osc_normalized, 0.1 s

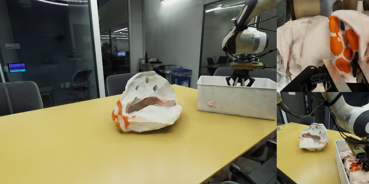R 501 -332 94, 0 0 -100, 79 61 0, 32. Camera 2 537 343, 86 -43 -26, -45 -89 -3

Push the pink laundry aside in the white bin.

[0.000, 0.000, 0.000, 0.000, 0.000, 0.000, 1.00]
